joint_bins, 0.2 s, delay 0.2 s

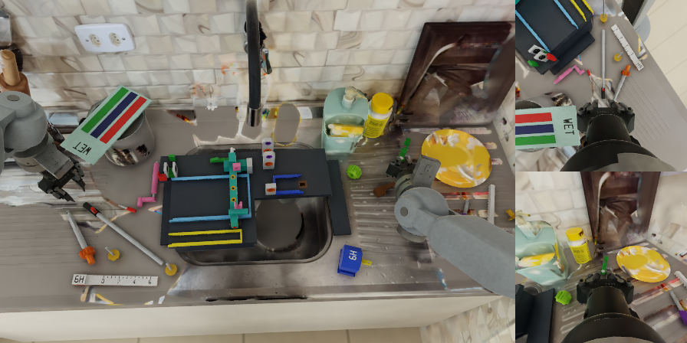R joints -140 -29 72 93 125 6 34, 650 -461 41, 76 -23 -61, -34 -94 -7, 18. L joints 119 57 -48 -75 -35 -23 59, 553 352 88, 1 1 -100, -80 61 -1, 31. Camera 126 -62 952, 48 -2 -88, -4 -100 0

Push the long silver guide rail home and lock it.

142 134 130 159 128 128 151 0 128 128 128 128 128 128 128 75
